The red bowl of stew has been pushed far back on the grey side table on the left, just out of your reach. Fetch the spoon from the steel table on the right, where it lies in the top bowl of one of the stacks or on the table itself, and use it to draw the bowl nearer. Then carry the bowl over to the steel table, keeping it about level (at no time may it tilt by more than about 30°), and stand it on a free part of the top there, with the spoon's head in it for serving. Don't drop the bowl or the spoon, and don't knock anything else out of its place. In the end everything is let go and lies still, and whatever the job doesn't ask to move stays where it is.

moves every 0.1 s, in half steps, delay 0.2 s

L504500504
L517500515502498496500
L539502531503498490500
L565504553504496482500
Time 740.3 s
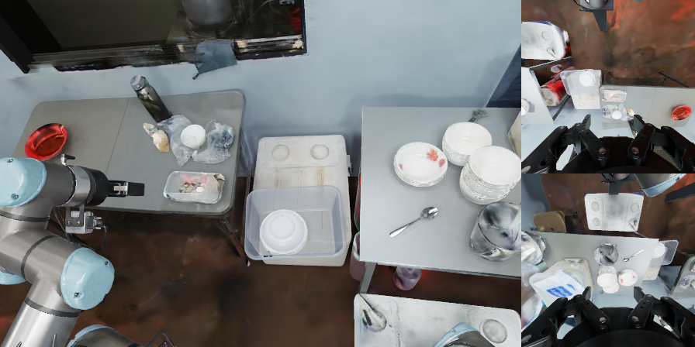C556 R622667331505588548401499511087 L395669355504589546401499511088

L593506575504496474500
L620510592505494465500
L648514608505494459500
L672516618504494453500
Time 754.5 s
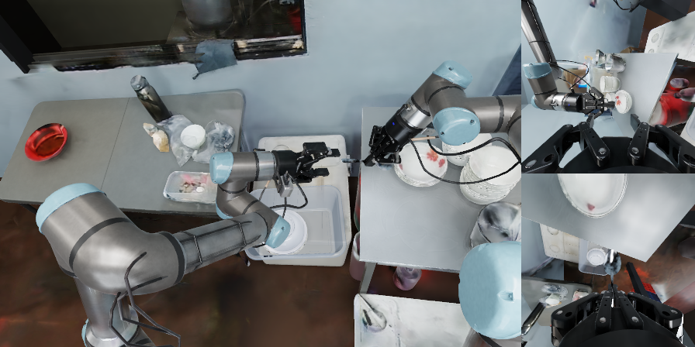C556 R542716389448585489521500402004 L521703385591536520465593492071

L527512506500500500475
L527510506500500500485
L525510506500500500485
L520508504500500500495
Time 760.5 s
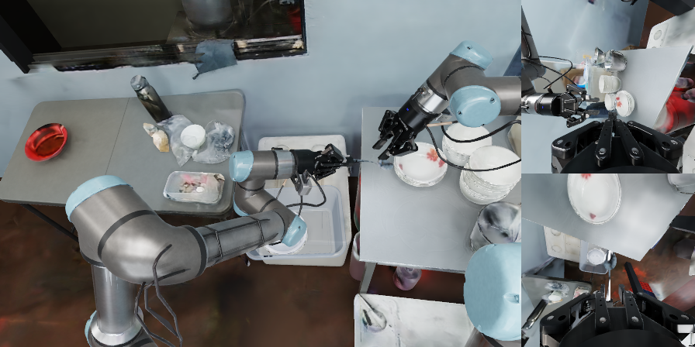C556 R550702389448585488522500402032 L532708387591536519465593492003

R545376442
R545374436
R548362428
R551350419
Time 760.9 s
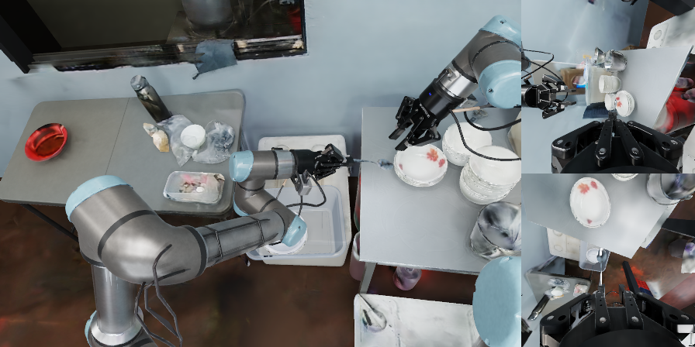C556 R557684382448585488522500402032 L532708387591536519465593492003

R539382437
R539382437
R539382437
R535394443
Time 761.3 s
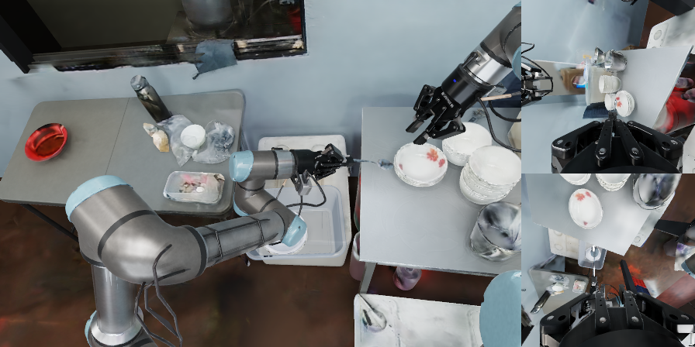C556 R562670374448585488522500402032 L532708387591536519465593492003

R532406449
R523434462
R514458477
R509476485
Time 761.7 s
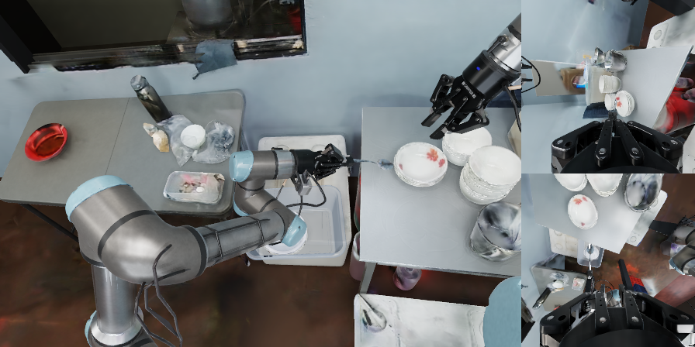C556 R567656367448585488522500402032 L532708387591536519465593492003

R503488492
R502494496
R502496498
hold
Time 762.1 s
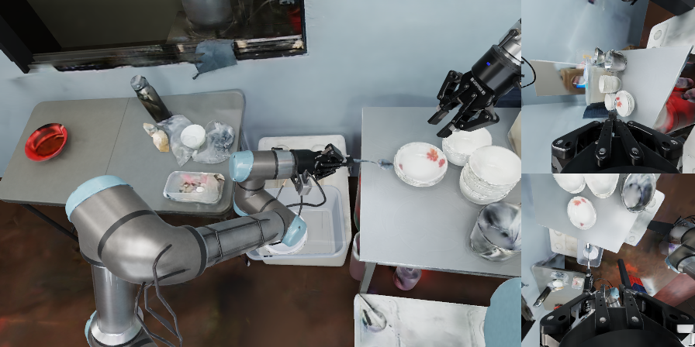C556 R567654365448585488522500402032 L532708387591536519465593492003

hold
hold
hold
L491502515500496500497
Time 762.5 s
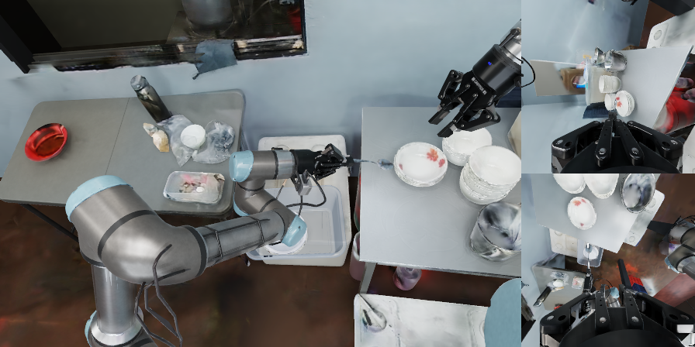C556 R568653365448585489522500402032 L532708387591536519465593492003

L465508559498484502497
L416514627496468504497
L351524705493448507497
L365522684493454507497
L299530736491438507497
L340524680493452507497
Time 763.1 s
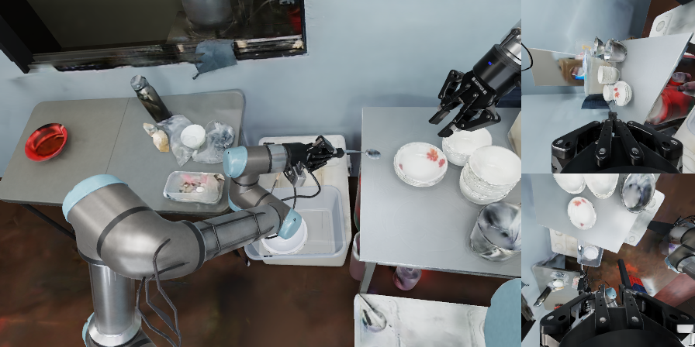C556 R568653365448585489522500402032 L523709400588538529464593487003

L259532733491434507497
L306526679493450507497
L206534729489428507497
L262528675492444505497
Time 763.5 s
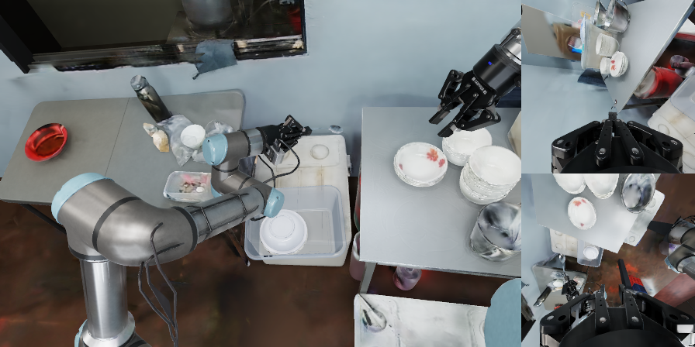C556 R568653365448585489522500402032 L502712425578542547466591476003

L314520630494458504497
L218530660490440505497
L275524621492452505497
L315520596494460502497
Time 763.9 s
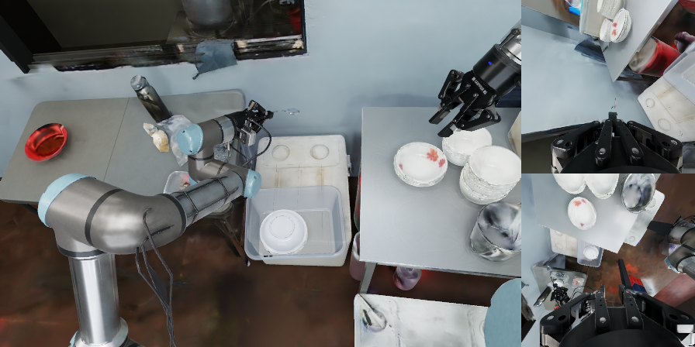C556 R568653365448585489522500402032 L473716447564545562471589465003

L199530624490438505497
L255524595492450503497
L298518575494460502497
L176528587490438503497
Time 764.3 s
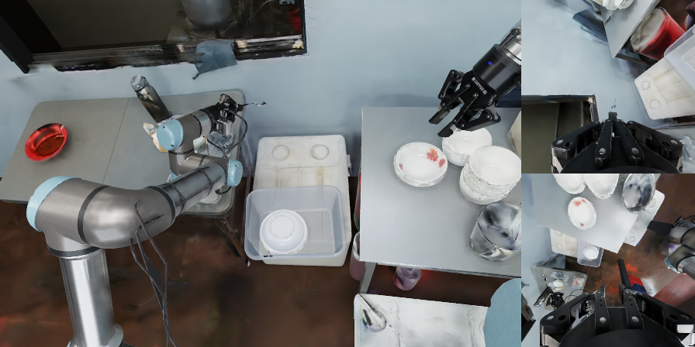C556 R568653365448585489522500402032 L441719463547549574479587456003

L237524566492450503497
L283520550494460502497
L161528549492438503497
L228524533492450503497
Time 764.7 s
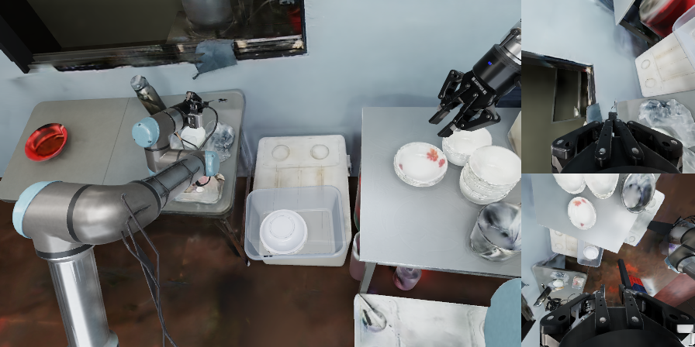C556 R568653365448585489522500402032 L410722473530552580488585449003

L277518523494460502497
L163528506492440503497
L229522499494452502497
L279518496494462502497
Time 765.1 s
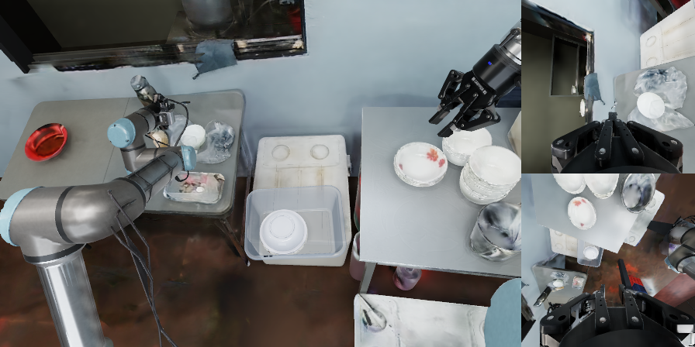C556 R568653365448585489522500402032 L382724476515554583496584446003

L176526467492442503497
L243520469494454501497
L291516471494462501497
L202522437492446501497
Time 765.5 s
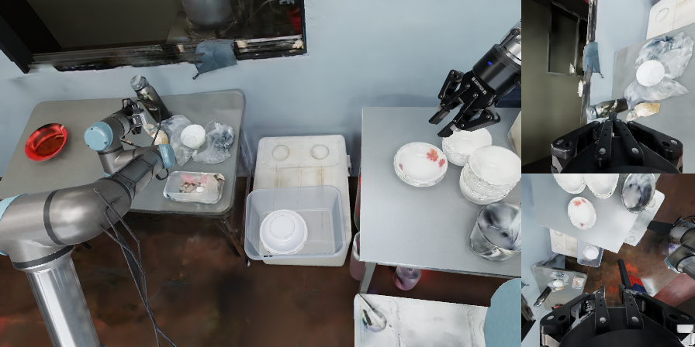C556 R568653365448585489522500402032 L349727476497556583507583444003

L265518445494458501497
L167524402492440503497
L238520416494452502497
L304514432496464502497
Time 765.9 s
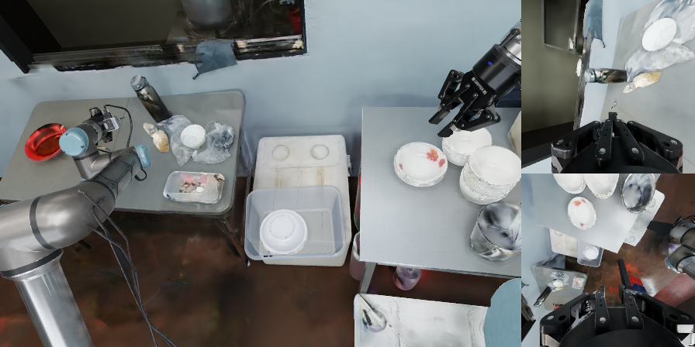C556 R568653365448585489522500402032 L314729469479559578519581444003

L265518403494456501497
L237520378494450501497
L276518392494458501497
L280516384494458501497
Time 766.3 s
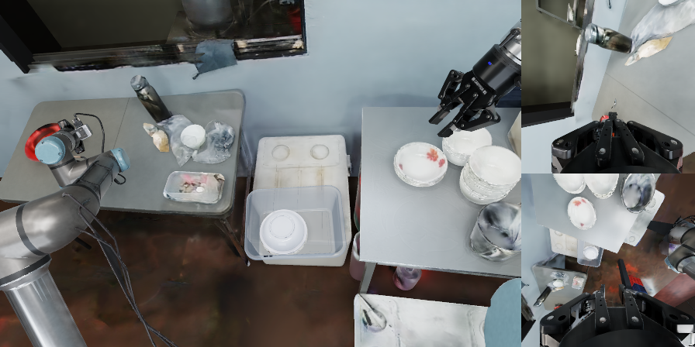C556 R568653365448585489522500402032 L289731461466560573527580446003

L329512404496468500497
L382508430498478500497
L426506454498486500497
L460504475500492500497
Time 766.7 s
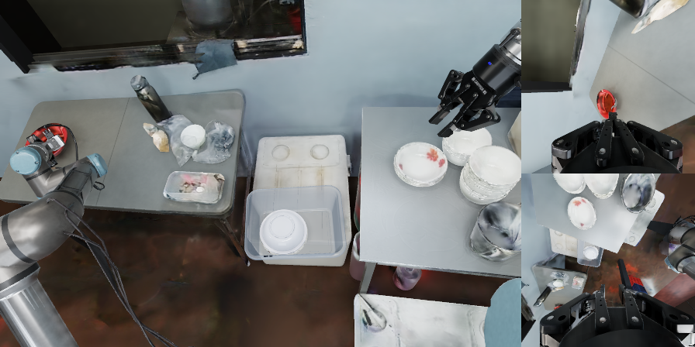C556 R568653365448585489522500402032 L260733446454562564537579450003

L481502488
L490502495
L496502498
hold
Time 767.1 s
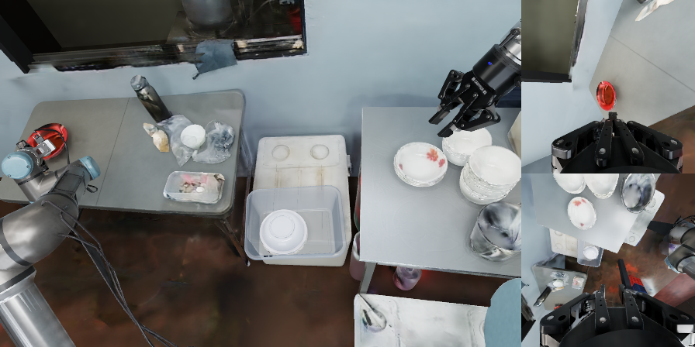C556 R568653365448585489522500402032 L255734443452562562538579452003

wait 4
L497502506
L484508523
L468518549
L450530574
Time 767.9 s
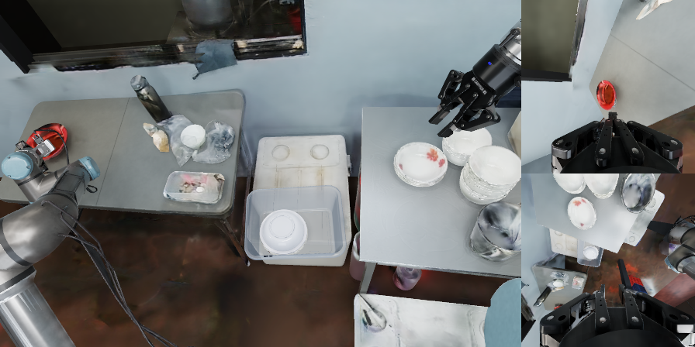C556 R568653365448585489522500402032 L255734443451562562538579452003

L432544598
L421556611
L415566615
L417572609
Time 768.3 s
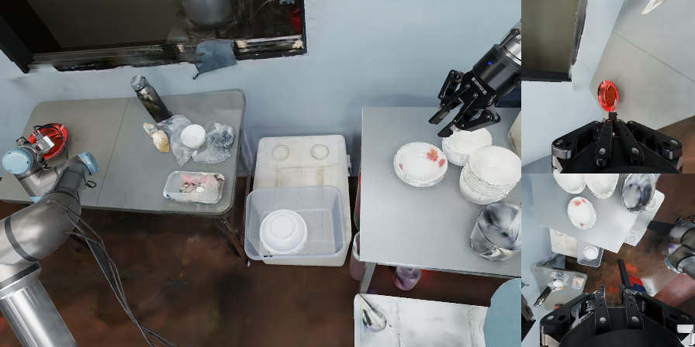C556 R568653365448585489522500402032 L250737451451561562538579452003

L422574597
L432572580
L445564561
L459550542
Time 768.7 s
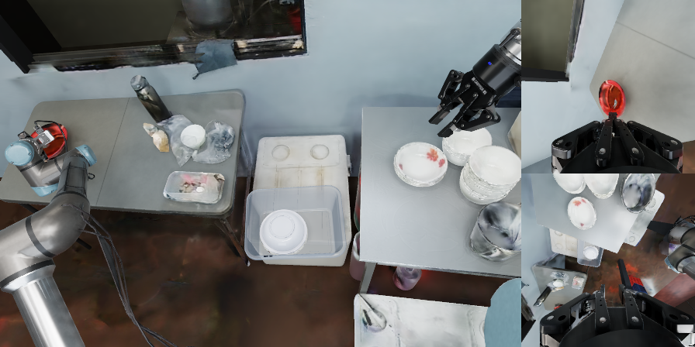C556 R568653365448585489522500402032 L238746466451561562538579452003

L474534526
L485520513
L493512507
L498506502
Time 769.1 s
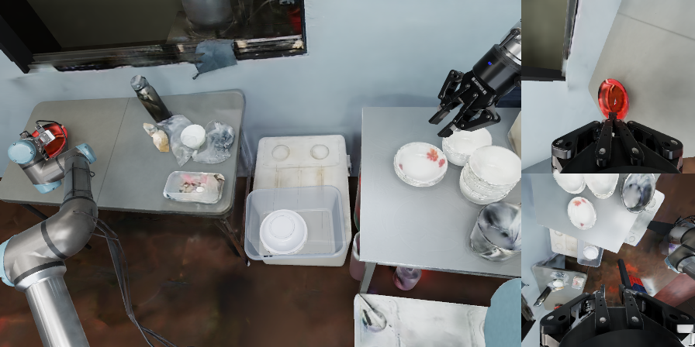C556 R568653365448585489522500402032 L234751471451561562538579452003

hold
hold
hold
hold
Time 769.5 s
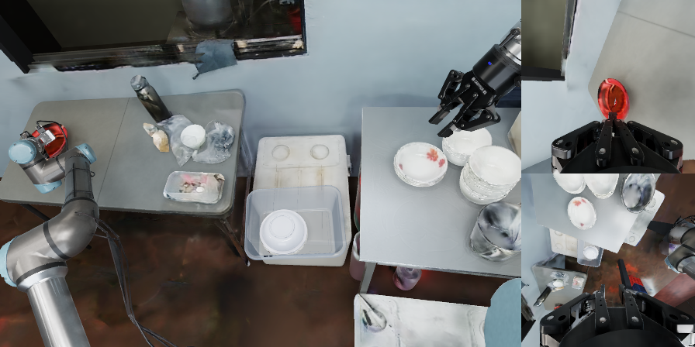C556 R568653365448585489522500402032 L234752471451562562538579452003

L500508500
L500514500
L500524500
L500532502
L500536502
L500540502
L502540502
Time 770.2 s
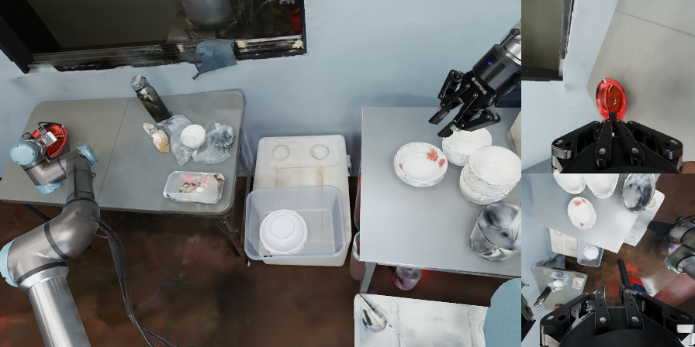C556 R568653365448585489522500402032 L234755471451562562538579452003

L504540502
L510534495
L515528487
L522520478
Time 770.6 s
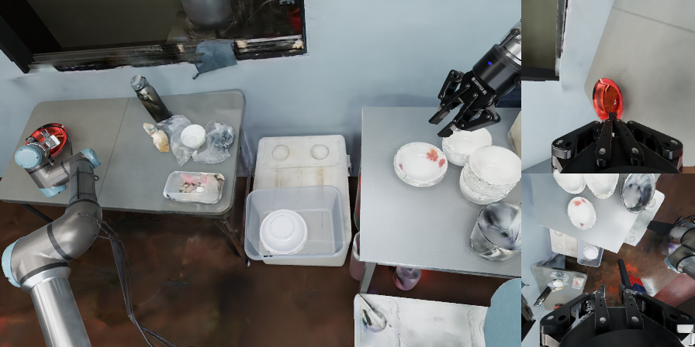C556 R568653365448585489522500402032 L234760471451562562538579452003

L526510472
L529498467
L531498465
L533498463
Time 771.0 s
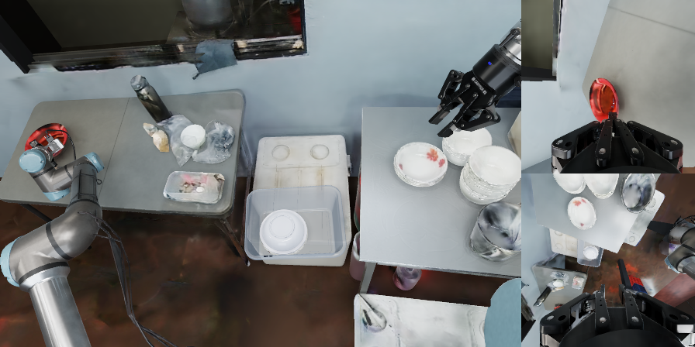C556 R568653365448585489522500402032 L236763469451562562538579452003

L533496463
L533496463
L533496463
L533496463
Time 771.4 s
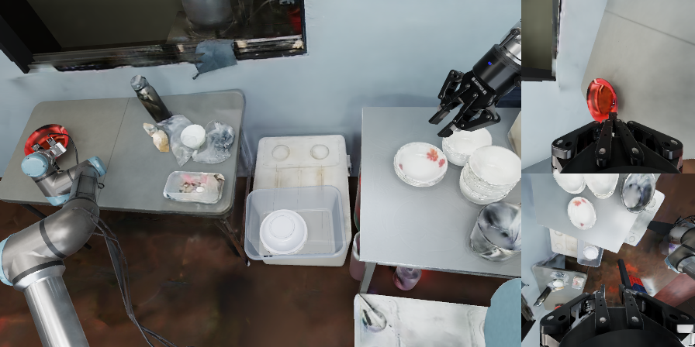C556 R568653365448585489522500402032 L240764464451562562538579451003

L533494463
L531494463
L531494463
L531494463
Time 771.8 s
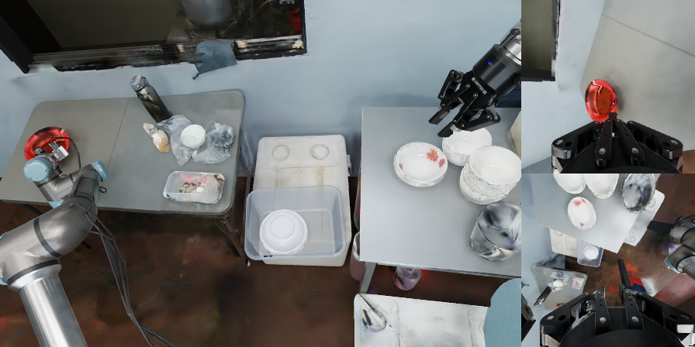C556 R568653365448585489522500402032 L243764459451562562538579451003

L531496463
L533496463
L533496463
L533496463
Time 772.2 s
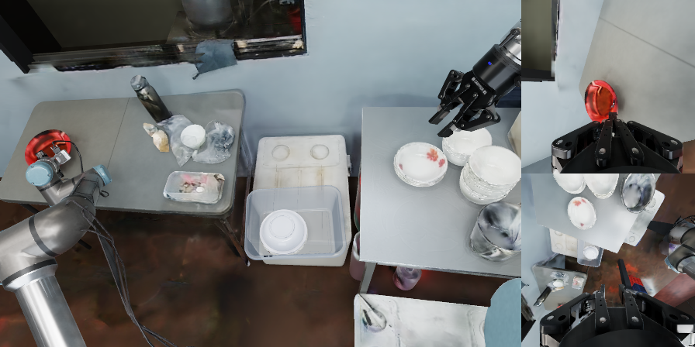C556 R568653365448585489522500402032 L247764455451562562538579451003

L533494463
L531494463
L531494463
L531494463
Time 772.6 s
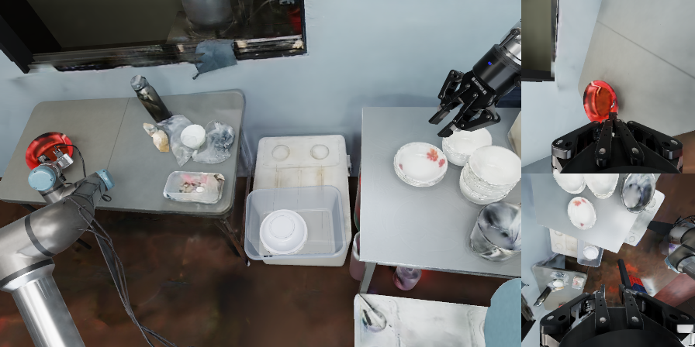C556 R568653365448585489522500402032 L250764451451562562538579451003

L533496463
L533496463
L533496463
L529496467
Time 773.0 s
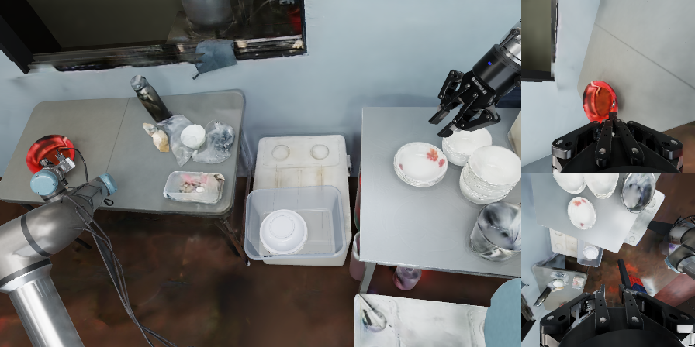C556 R568653365448585489522500402032 L254765446451562562538579451003

L526494470
L515492485
L504488498
L491484513500502502497
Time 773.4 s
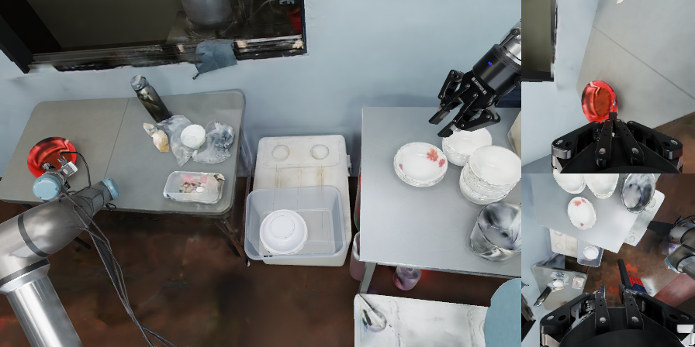C556 R568653365448585489522500402032 L257765442451562562538579451003

L482482522
L474482528502506502497
L468492529502508502497
L464496529504512502497
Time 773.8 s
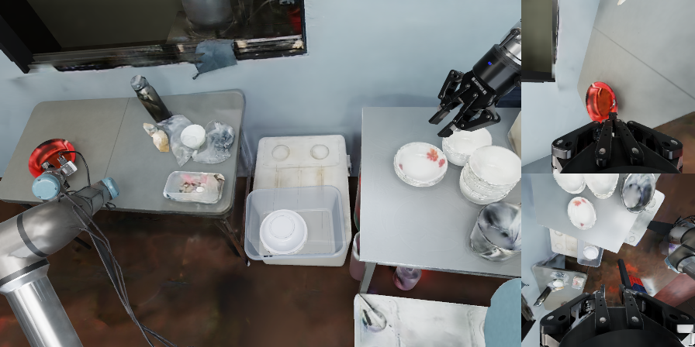C556 R568653365448585489522500402032 L256763443451561562538579451003

L464498529504512502497
L470496523504510502497
L472498520504510502497
L473498518504508502497
